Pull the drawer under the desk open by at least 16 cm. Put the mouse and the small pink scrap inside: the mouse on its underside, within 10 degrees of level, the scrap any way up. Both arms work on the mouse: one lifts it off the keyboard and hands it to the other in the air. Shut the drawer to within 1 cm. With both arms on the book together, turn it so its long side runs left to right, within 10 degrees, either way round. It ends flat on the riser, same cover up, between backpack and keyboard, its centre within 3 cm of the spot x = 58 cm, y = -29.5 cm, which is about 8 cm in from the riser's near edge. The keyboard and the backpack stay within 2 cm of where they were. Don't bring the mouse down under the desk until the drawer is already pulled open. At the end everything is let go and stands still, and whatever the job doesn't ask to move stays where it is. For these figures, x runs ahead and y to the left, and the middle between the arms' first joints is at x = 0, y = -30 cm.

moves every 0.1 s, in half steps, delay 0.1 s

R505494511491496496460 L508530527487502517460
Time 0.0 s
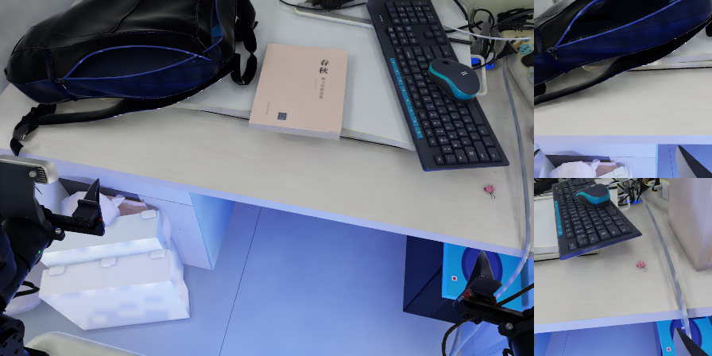C556 R581629305518526595596514478088 L429627337509527596599507488088

R509488521483492489460 L514560554477502534460
R512476538483488487464 L510580553474500540460
R515472550485486487483 L503580542480498539475
R521484559483486487494 L492590518475496536488
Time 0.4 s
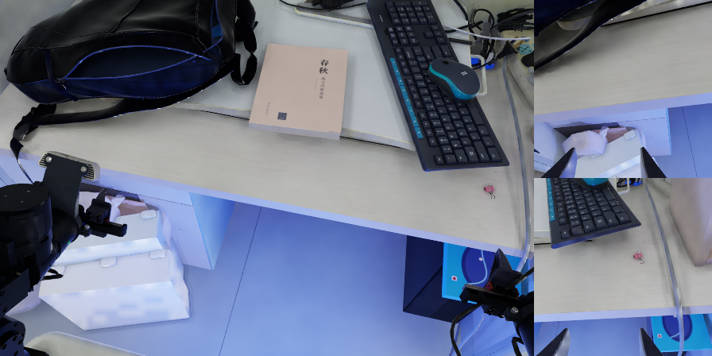C556 R583630309516539591598508479042 L432644343503550586595524482039

R526490562485486489500 L486596501473494537500
R528500563486486491500 L483588498476490540500
R528504563489488494500 L480578500479488545500
R528512561489490496500 L481564508489486552500
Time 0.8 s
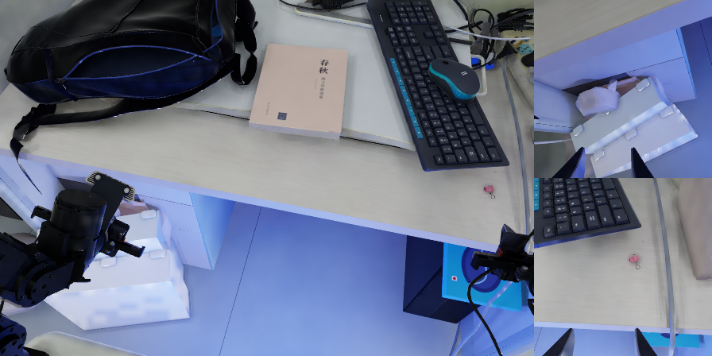C556 R589631320512550586599502485039 L430664342486567573587543477032

R527518560489492496500 L484562510496488556500
R525522558489492498500 L493560516507488558500
R525524556490494500500 L502558520516490556500
R523528556490494502500 L519574533525492542500
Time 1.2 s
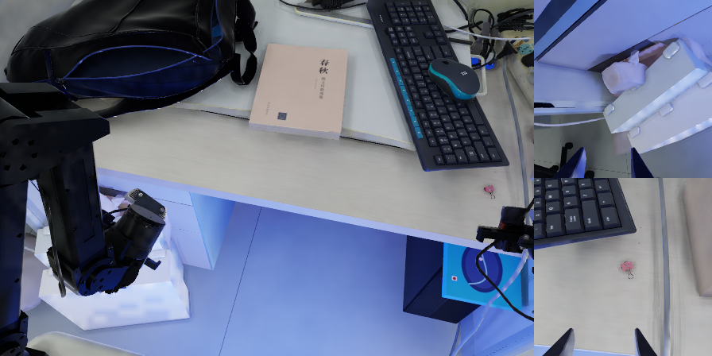C556 R594637330509559580599500489039 L430679345461560570568570478032

R522532555490496502500 L531590540531492528500
R517532551488498503500 L543584566529504520500
R515532548488500503500 L549568585523514520500
R511530539488502503500 L545534611522516524500
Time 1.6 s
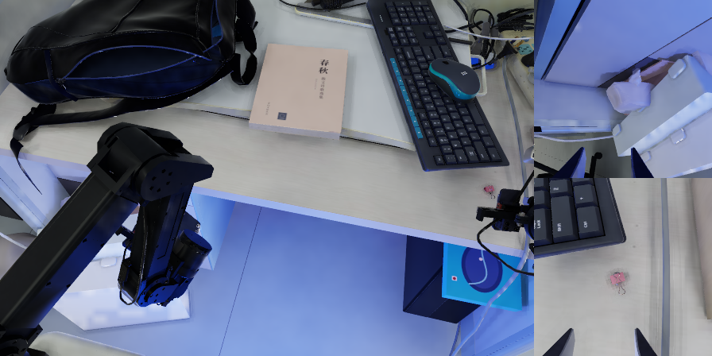C556 R598644339507566575599501490039 L438698355453542578554583488032

R505528532488502501500 L538510625523516530500
R502520526490502500500 L524494607517516521500
R501516524492504500500 L516492584508518510500
R499510515 L510492545503512505500
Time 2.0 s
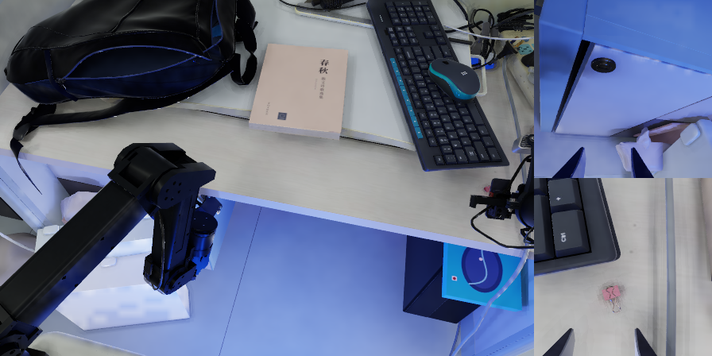C556 R600649345508571570599500488039 L445702376458526587543590494032

R497502507 L503496516501506504500
hold
R498496502
R498496502
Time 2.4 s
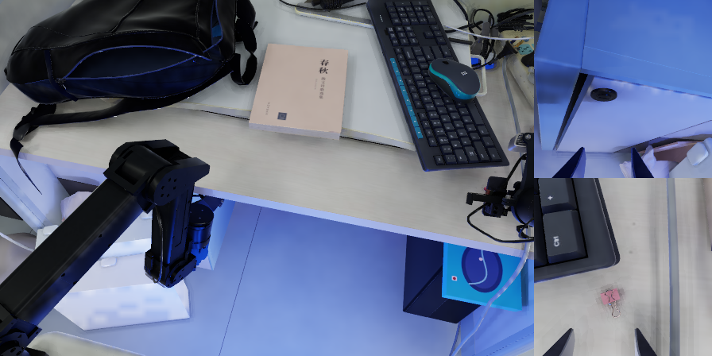C556 R600650346509572569599500487039 L446701380461525589541591493032

R498496502
R498496502
hold
hold
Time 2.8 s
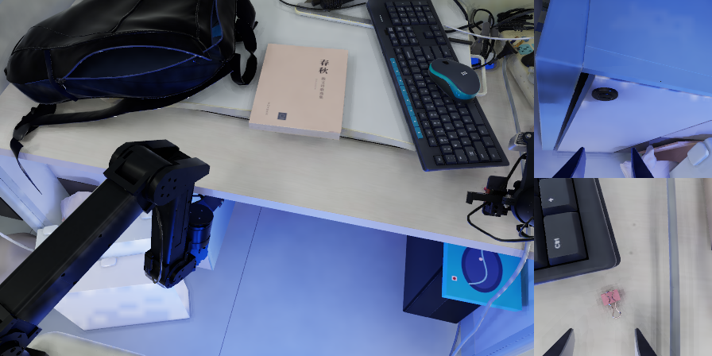C556 R600650346509572569599500487039 L446701380461525589541591493032

R501514512500506502500 L501496516502504500500
R503530524500514502500 L503496530504510499500
R506540527500516500500 L504496538506514499500
R508536527502516498500 L506496538506514499500
